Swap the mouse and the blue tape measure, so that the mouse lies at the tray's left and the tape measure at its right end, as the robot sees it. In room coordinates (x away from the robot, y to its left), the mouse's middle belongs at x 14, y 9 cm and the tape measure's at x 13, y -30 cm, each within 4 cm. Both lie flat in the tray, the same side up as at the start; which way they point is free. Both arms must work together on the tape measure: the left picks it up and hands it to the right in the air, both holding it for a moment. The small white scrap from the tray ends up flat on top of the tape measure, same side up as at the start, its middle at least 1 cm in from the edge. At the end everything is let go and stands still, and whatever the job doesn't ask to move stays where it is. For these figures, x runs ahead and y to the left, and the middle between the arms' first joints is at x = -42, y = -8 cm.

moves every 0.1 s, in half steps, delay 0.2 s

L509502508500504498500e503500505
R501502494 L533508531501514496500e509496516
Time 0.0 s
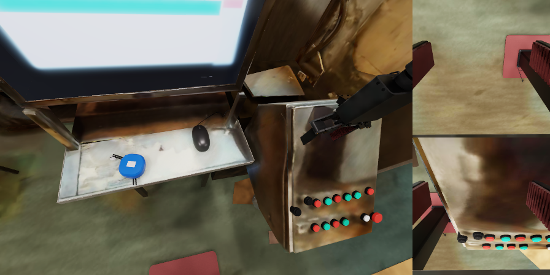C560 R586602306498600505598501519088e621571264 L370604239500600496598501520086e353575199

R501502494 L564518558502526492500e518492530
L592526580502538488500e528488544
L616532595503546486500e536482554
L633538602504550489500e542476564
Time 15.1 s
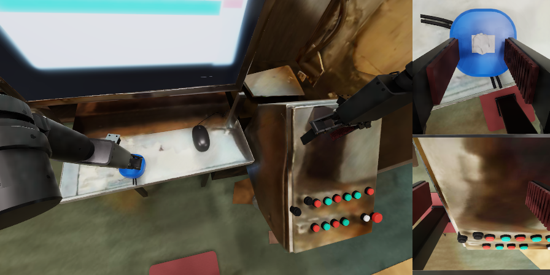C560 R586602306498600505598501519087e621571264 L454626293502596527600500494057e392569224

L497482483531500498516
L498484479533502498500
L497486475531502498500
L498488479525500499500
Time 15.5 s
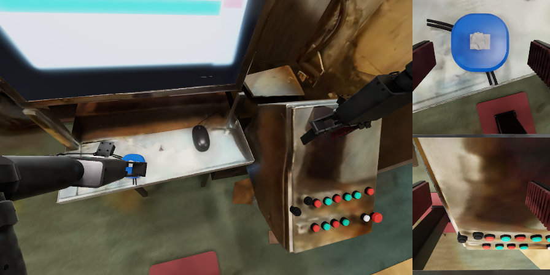C560 R586602306498600505598501519087e621571264 L454621290502589545600500495084e387574218

L499494485518500500500
L500498492510502500500
L499500496
hold
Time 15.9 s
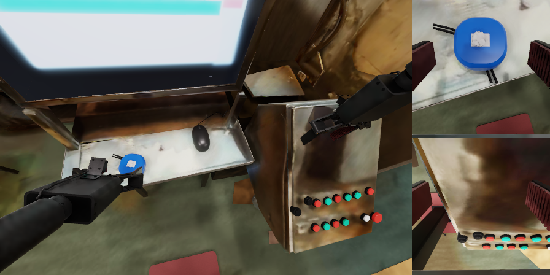C560 R586602306498600505598501519087e621571264 L454620287503582557600500494084e382578212

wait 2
R480506498e484506499
R426516491504502499500e446516495
R365520483510502500500e402524491
R328510474516496503500e379522484
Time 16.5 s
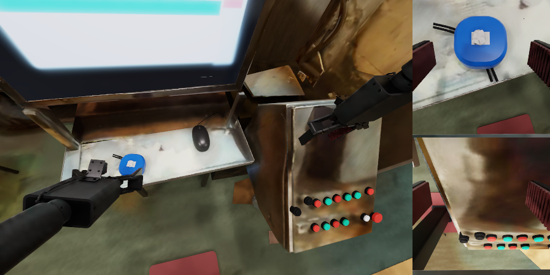C560 R581603306499600505599500517087e615573263 L454620287503582557600500494084e382578212

R331496468517494505500e383514483
R380488476513494505500e417504487
R449492488505496503500e464500495
R486496497
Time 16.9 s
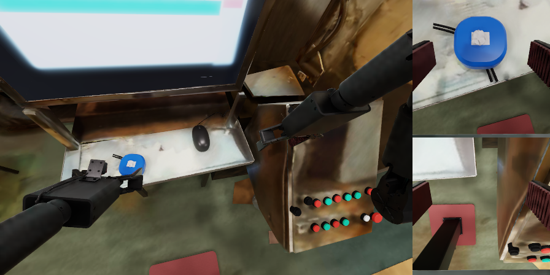C560 R550604300496599516598501519087e598576261 L454619287503582557600500494084e382578212

hold
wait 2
R493504507e498500500
R467516522506502499500e495500497
R437532540516504501500e491500494
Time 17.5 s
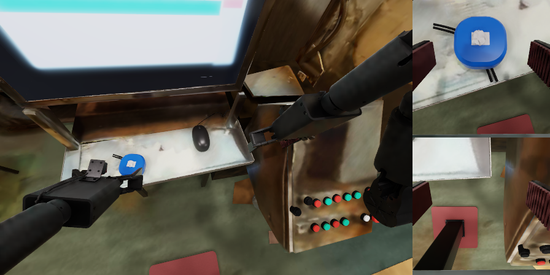C560 R548603301495598517598502520087e594576260 L454619287503582557600500494084e382578212

R412544552522502500500e487502491
R395552555526500501500e483500493
R386554551528498504500e483500493
R387552543528494504500e485500493
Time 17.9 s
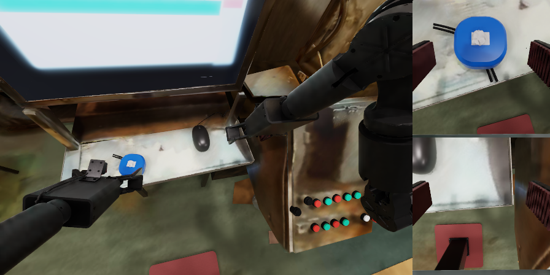C560 R531611312494595532599500516087e592576259 L454619287503582557600500494084e382578212

R400546531528492504500e487498493
R419536518522490502500e493500496
R450522506512492500500e495498497
R480508500e498500500
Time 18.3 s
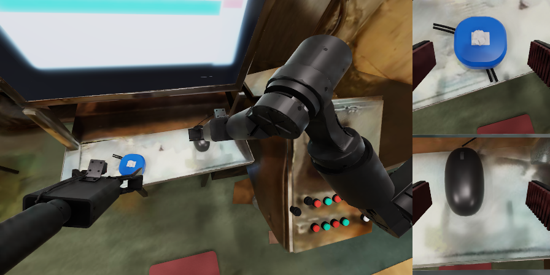C560 R509621319490587549598500521087e590576258 L454619287503582557600500494084e382578212

R496502499
hold
hold
hold
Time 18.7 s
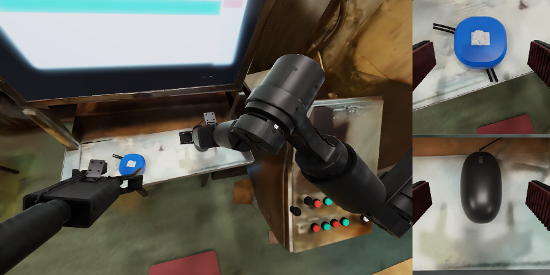C560 R507621319489586550598500521087e589576258 L454619287503582557600500494084e382578212

R499508504 L499510504
R500518510502500502500 L500520510
R502522513 L498524512498498502500
R502526511 L498524510
R502524509 L500522510
R501524506 L500524510
